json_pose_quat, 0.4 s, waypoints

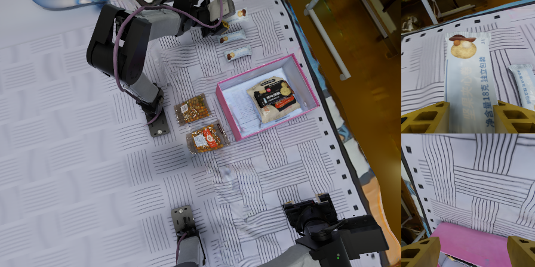R 354 -188 180, 34 23 -91, -93 -4 -35, 58. L 327 437 111, 85 5 -53, -6 -98 -19, 29. Camera 105 -24 804, 4 15 -99, 96 -28 0
{"right": {"position": [0.354, -0.188, 0.180], "rotation": [0.201, -0.721, 0.661, -0.049], "gripper": 0.058}, "left": {"position": [0.327, 0.437, 0.111], "rotation": [0.071, -0.872, 0.072, -0.479], "gripper": 0.029}}

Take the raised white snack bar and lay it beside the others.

{"right": {"rotation": [0.201, -0.721, 0.661, -0.050]}, "left": {"position": [0.335, 0.507, 0.051], "rotation": [0.027, -0.885, 0.014, -0.465], "gripper": 0.025}}
